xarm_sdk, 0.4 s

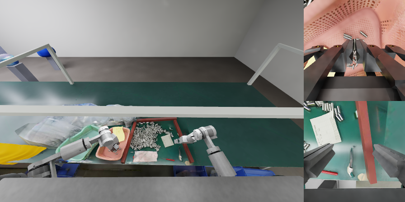R 483 -250 104, 30 0 -96, 1 -100 0, 74. L 454 310 59, 7 4 -100, -82 57 -3, 6. Base. Camera 103 0 966, 72 0 -70, 0 -100 -1
right.set_servo_cartesian([482.9, -250.1, 103.7, -180.0, -17.2, 0.3])
right.set_gripper_position(850)
left.set_servo_cartesian([454.1, 309.8, 58.7, -178.1, 4.4, -124.8])
left.set_gripper_position(64)
base.move(0.0, 0.0, 0.0)

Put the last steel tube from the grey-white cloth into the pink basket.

right.set_servo_cartesian([482.7, -250.3, 103.6, -180.0, -17.2, 0.3])
left.set_servo_cartesian([457.2, 311.8, 47.2, -180.2, 0.8, -124.9])
left.set_gripper_position(10)
